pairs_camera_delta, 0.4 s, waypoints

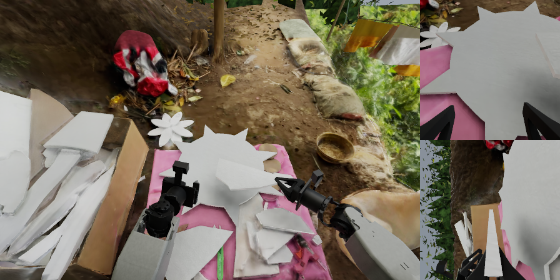R 232 137 702, -70 -41 59, 15 72 68, 6. L -80 142 708, 20 -25 95, 97 19 -15, 68. Base. Camera 767, 0 -65 -76

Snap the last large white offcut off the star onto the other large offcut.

R: position x=-32 y=+29 z=-21 rotation rx=+1.2 ry=+0.0 rz=+3.0 grip=-6 | L: position x=-5 y=-3 z=-15 grip=+15 | base forward=+0 left=+0 turn_left=+0.0
